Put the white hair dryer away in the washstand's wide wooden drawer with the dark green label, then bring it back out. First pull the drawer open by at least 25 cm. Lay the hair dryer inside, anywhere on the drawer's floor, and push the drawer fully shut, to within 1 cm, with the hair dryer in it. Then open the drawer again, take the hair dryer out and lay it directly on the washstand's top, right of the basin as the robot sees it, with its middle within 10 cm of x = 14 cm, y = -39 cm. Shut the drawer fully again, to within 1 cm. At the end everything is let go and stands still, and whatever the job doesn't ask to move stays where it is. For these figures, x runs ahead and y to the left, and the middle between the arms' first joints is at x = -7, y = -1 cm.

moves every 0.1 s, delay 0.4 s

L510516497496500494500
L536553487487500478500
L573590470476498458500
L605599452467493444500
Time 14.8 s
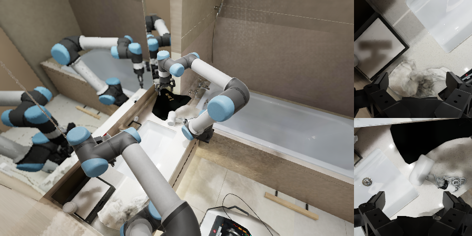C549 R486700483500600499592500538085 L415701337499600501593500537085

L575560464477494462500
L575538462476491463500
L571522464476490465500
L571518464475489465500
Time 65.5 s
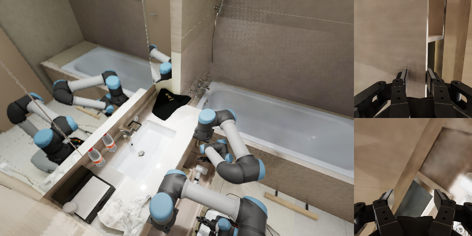C549 R560846425434568531574566514060 L549877315423550539456413523029

L507499496
L507499496
L507500496
L507500497
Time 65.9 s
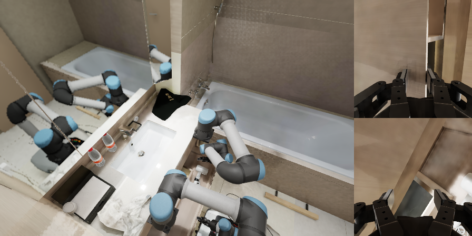C549 R560846425434568531574566514060 L550877314423550539456413523029

L507500497
L506499497
L506499497
L505499497
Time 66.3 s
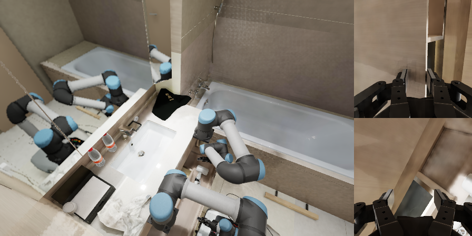C549 R560846425434568531574566514060 L551877314423550539456413523029

L505500497
L504499497
L504499498
L503499498
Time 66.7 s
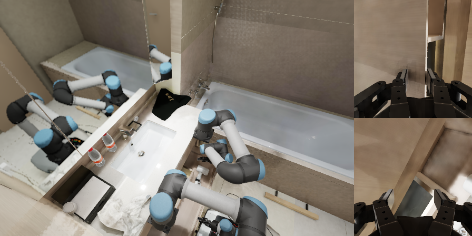C549 R560846425434568531574566514060 L552877313423550539456413523029

L502500499
hold
hold
hold
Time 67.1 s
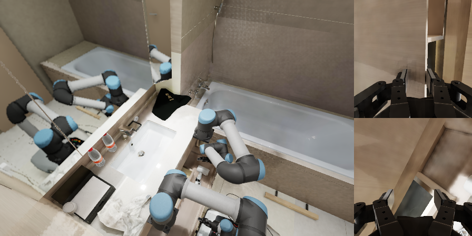C549 R560846425434568531574566514060 L552877313423550539455414523029

hold
R501509500499502498500
R504533498498508494500
R507564495496517488500
R509590494493523483500
R510602494490526481500
R511603496487525481500
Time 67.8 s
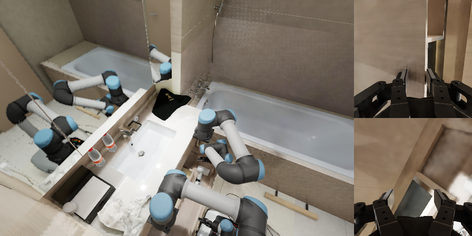C549 R560850425437570532576564510060 L553877313423550539455414523029

R511591496487523484500
R510572498488518487500
R507545499492511492500
R503520501496505496500
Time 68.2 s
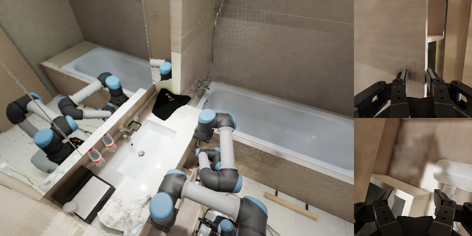C549 R564885422466586538587544478060 L553877313423550539455414523029

R501505502
R500500502
R501501502
R501500502
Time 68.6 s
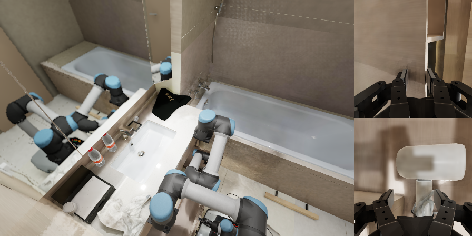C549 R567904421483593531586530459060 L553877313423550539455414523029

R501501502
hold
hold
hold
hold
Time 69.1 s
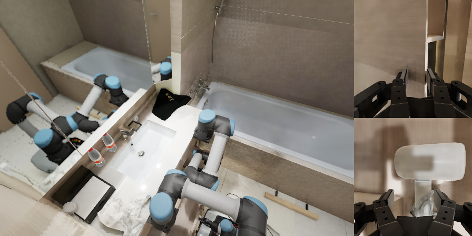C549 R567904421483593531586530459060 L553877313423550539455414523029

R500516500
R501545500
R501555500500501500500
R501535501
R500510501
hold
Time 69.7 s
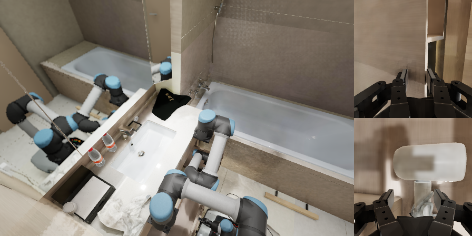C549 R567911421483593531586530459060 L553877313423550539455414523029

hold
hold
hold
R500499499500500501460
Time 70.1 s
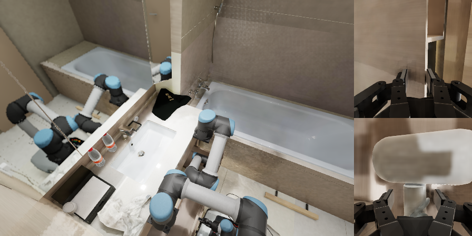C549 R567919421483593532586530458060 L553877313423550539455414523029

R500498499500500501460
R500498499500500500460
R500498500500500500460
R499498499500500500467
R500497500500500500467
R499497499500500500467
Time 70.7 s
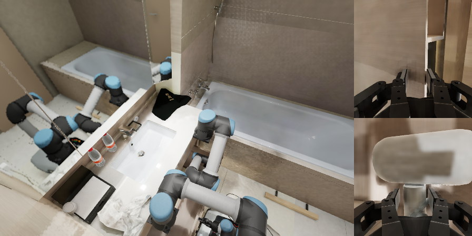C549 R567919421483593532586530458033 L553877313423550539455414523029

R500496499
R499496498
R499496498
R499495498
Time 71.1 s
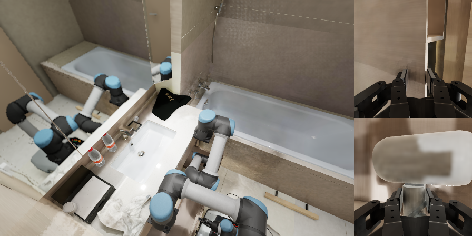C549 R567919421483593532586530458033 L553877313423550539455414523029

R499492498
R499487498
R499484498
R499483498
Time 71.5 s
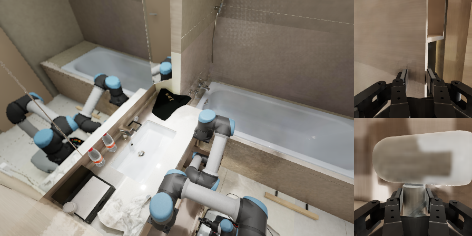C549 R567918421483593532586530458033 L553877313423550539455414523029

R499483498
R499483497
R499482498
R499488498
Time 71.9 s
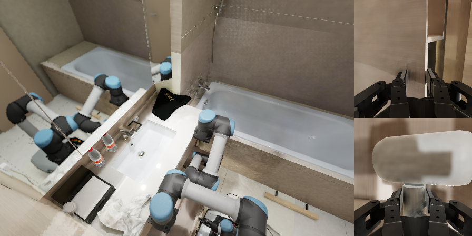C549 R567913422483593532586530458033 L553877313423550539455414523029

R499494498
R499499497
R499499498
R499499498
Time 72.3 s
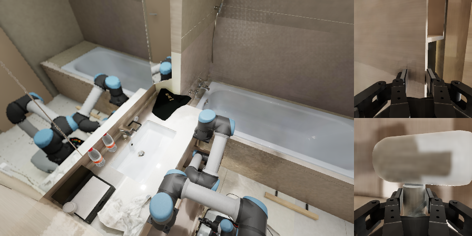C549 R567908422483593532586530458033 L553877313423550539455414523029

R499499498
hold
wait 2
R499493500501498501490
R496473501505493504490
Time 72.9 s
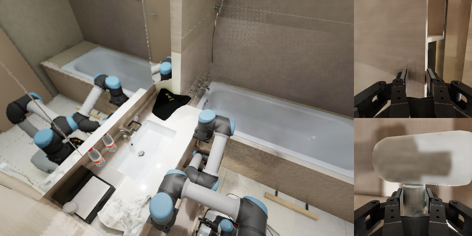C549 R567907421483593532586530458033 L553877313423550539455414523029

R492446503510487509490
R489419504514480514490
R488401506514476517490
R488391507512474519490
R489395508509475518490
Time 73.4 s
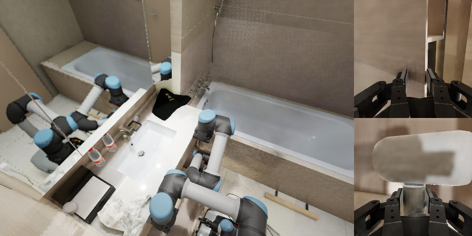C549 R566899421476590535587536467033 L553877313423550539455414523029

R491411506506478516490
R494442504503485510490
R497474502501494505490
R499494501
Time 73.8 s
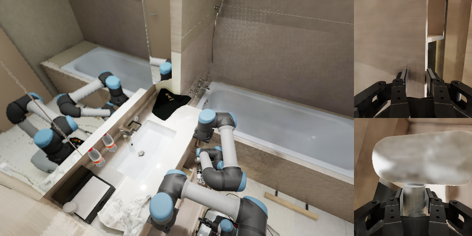C549 R561861424445575536581559502033 L553877313423550539455414523029

hold
hold
hold
R501500498
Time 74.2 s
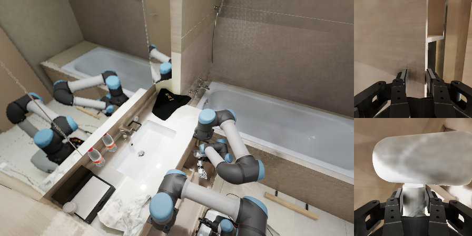C549 R560846425434569531575565513033 L553877313423550539455414523029

R502499493499502500490
R504497484498504499490
R505495475497507498490
R506492467496509498490
R506489461496511498490
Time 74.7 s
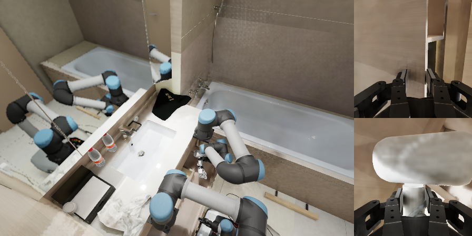C549 R560846425434569531575565513033 L553877313423550539455414523029

R505483455495513497490
R503477451495515497490
R501470448494516497490
R498463447493517497490
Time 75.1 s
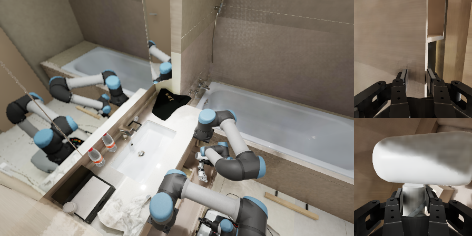C549 R562843414439571535577564503033 L553877313423550539455414523029

R495455448493517497490
R492448450493518497490
R490442454493519497490
R487437460493519497490
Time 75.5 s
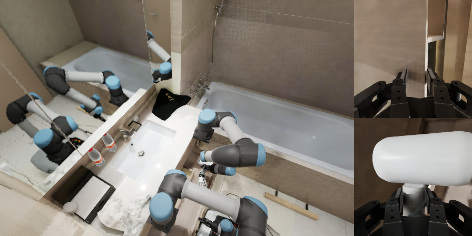C549 R563833397450576541578561484033 L553877313423550539455414523029

R486433467493519498490
R486431474493518498490
R486431481493518498490
R487432488494517498490
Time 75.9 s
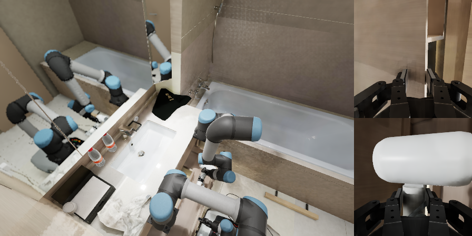C549 R560812380463581545574555461033 L553877313423550539455414523029

R489435494495516498490
R491440499495514498490
R493447503495513499490
R495454505496511499490
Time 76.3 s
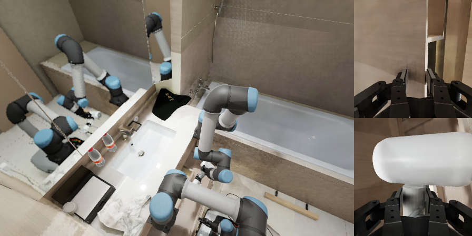C549 R555787374475585546564550442033 L553877313423550539455414523029

R497463505497509499490
R498472504497506499490
R498483502498504500490
R498492500
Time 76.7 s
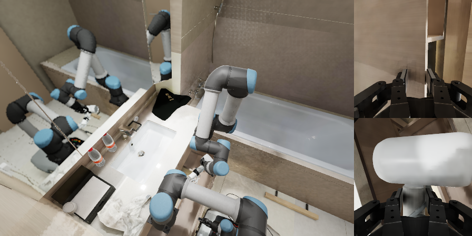C549 R552767375484588545554545430033 L553877313423550539455414523029

R499498499
R499499498
R499499498
R499499498
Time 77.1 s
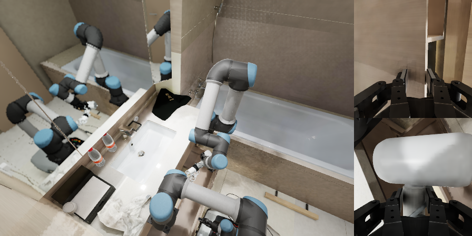C549 R552760377488589544551544426033 L553877313423550539455414523029

R499499498
hold
hold
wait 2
R498500501500501500490
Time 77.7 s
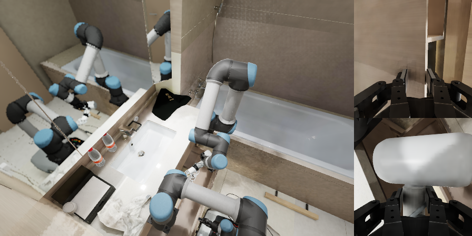C549 R552760376488589543550543425033 L553877313423550539455414523029

R494499503499504500490
R487497506499507500490
R479496509498511500490
R473495514498515500490
R468495519498518500490
R465494524498521501490
R463493528497524501490
R462493533496526501490
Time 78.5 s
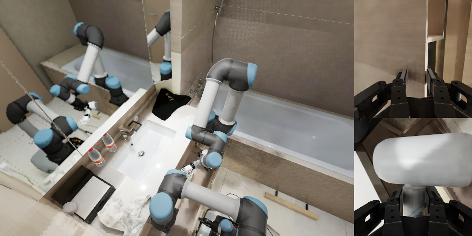C549 R545758379493590543540542419033 L553877313423550539455414523029

R463493537496528501490
R465494541497529501490
R468495545497531502490
R471496548497532502490
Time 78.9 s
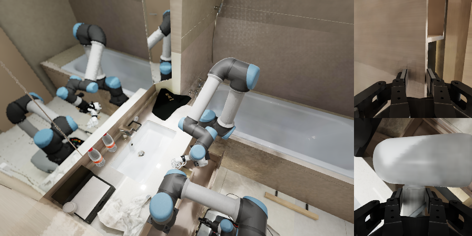C549 R531755388504592539514538409033 L553877313423550539455414523029

R476496549496533503490
R481496550497533503490
R486498550497532503490
R490499549498532503490
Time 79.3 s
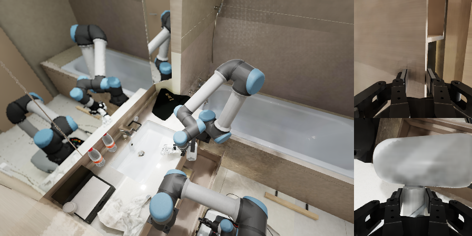C549 R518753404516594531477534409033 L553877313423550539455414523029

R494500546498531504490
R497500543498531504490
R500502540498529504490
R503502537499528503490
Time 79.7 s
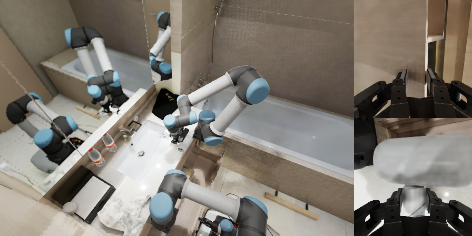C549 R511752422523596519441529425033 L553877313423550539455414523029

R505503533500525503490
R506503529500523502490
R506503525499520502490
R507503521499517502490
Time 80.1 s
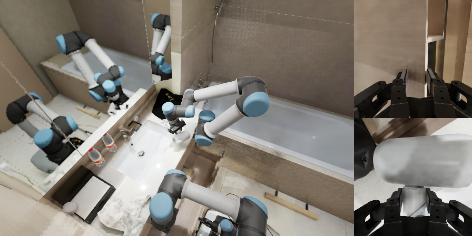C549 R510751437523597509415524452033 L553877313423550539455414523029

R506503516500514502490
R505503511500510501490
R503503506500506501490
R502502502
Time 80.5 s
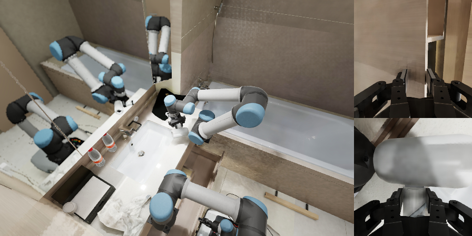C549 R512752447521598502405521477033 L553877313423550539455414523029

R501502499
R501501499
hold
hold
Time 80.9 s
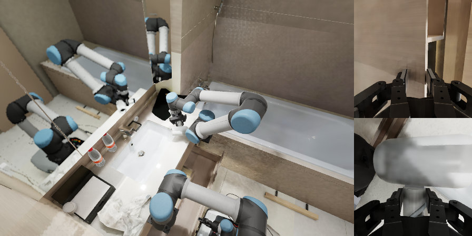C549 R513752451519598501403519487033 L553877313423550539455414523029

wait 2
R500501500 L497500501
R500501501500501499490 L495500503
R500501503499504499490 L490500505
R500501505499505499490 L487500507
R499501507499507500490 L484500508
R499501507499508500490 L483500509
R499501509499510500490 L482501509
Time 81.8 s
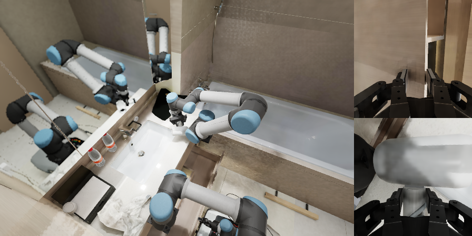C549 R513753451520598500403520488033 L552877314423551539455414523029

R499501510498511500490 L482501509
R499501511498512500490 L482501509
R499501511498512500490 L482500509
R500501511499512499490 L481500509
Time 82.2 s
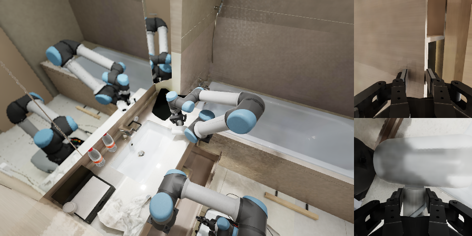C549 R513754453520598496402520496033 L547877316423551539454414523029

R500500511499512499490 L481500509
R500500511499512500490 L481501509
R500500511498512500490 L482501510
R500501511498511500490 L482501510
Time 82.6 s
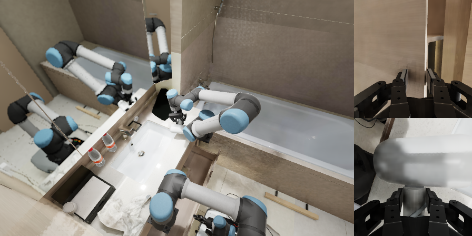C549 R513754456520598491403521509033 L542877319423551539454414523029

R500501511498511499490 L482500510
R501501511498511500490 L481500509
R501501511498512500490 L481500509
R501501511499512500490 L481500509
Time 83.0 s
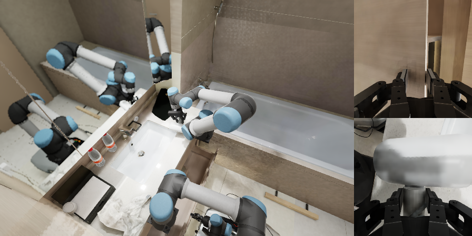C549 R514755460519597486405522523033 L536877321423551539454414523029

R501501510499512500490 L482500509
R502500511499511500490 L482500509
R502500511498511500490 L482500509
R502501511498511499490 L481500509
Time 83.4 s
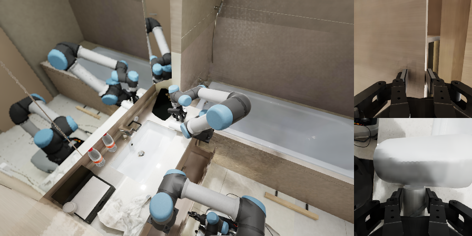C549 R514756464517597481409522535033 L531877324423551539454414523029

R502501511498512500490 L481500509
R502500511498511500490 L481500510
R502500511498511500490 L482500510
R502501510498511500490 L482500510
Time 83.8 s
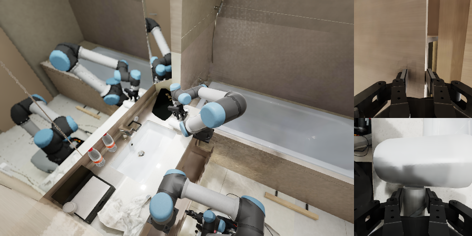C549 R515756467514596477414524546033 L526877327423551539454414523029

R503501511499511500490 L482500509
R503500511499511500490 L481500509
R504501510498511499490 L481499509
R503501510498511500490 L481499509
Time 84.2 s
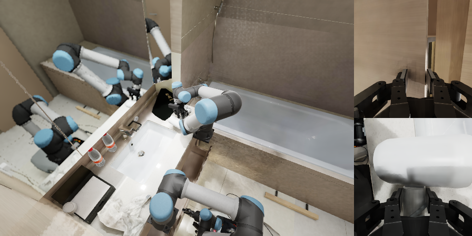C549 R516757470511596473421525556033 L520877329423551539454414523029

R503501511498511500490 L482499509
R503501511499511500490 L482500509
R504502511498511500490 L482500509
R504502510499510500490 L481499509
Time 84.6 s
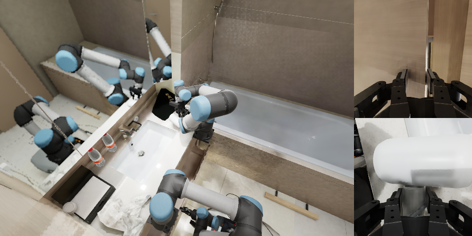C549 R517757474508595470429527565033 L515877332423551539454414523029

R504503510498510500490 L481499509
R504503509499509500490 L481499509
R504505509498509500490 L482500509
R503506508499508500490 L482499509
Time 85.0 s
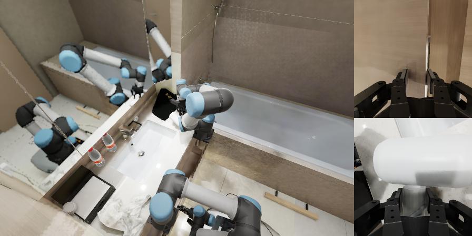C549 R518758477503594467438528573033 L510877335423551539454414523029

R503508507499508500490 L482499509
R503508505499506500490 L482499509
R502509503499504500490 L482499509
R501510502 L481499509
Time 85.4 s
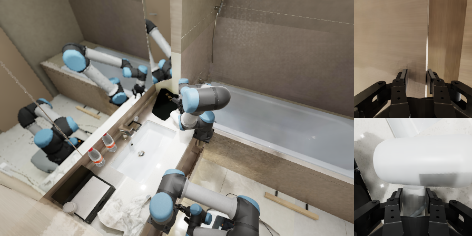C549 R520760480500594465446529579033 L504877337423551539455414523029

R501510501500502500490 L482499509
R501507501 L487499507
R501506500 L488499506
R500507500 L488499506
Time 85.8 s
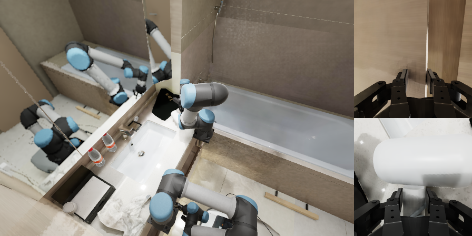C549 R520763482498593464449530581033 L499877340423551539454414523029

R500507500 L487499506
R500506500 L488499506
R500505500 L488499505
R500505500 L489499505
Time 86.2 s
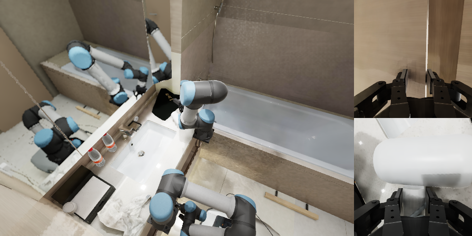C549 R521765482497593465450529581033 L496878342423551539454414523029

R500504500499502500490 L490499505
R500503500 L490499505
R500502499 L491499504
R500502499 L491499504
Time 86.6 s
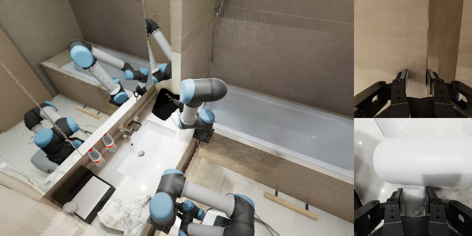C549 R521767482497593465450529581033 L492877344423551539455414523029

R500502499 L492499503
R500502500 L492499503
L493499503
R500501500 L494499503
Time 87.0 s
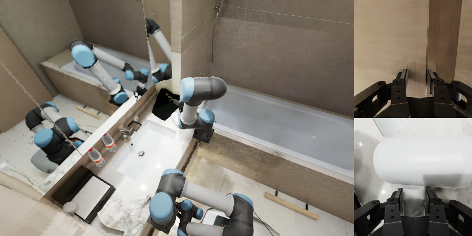C549 R521768482497593464451530582033 L490877345423551539455414523029

R500501500 L494499503
L494499502
R501501500 L494499502
L494499502
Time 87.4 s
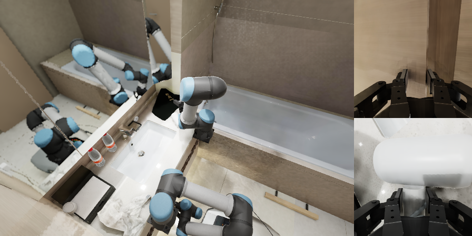C549 R521769482497593464451530582033 L489877346423551539455414523029

L494499503
R500501500 L494499503
L494499502
L494499502
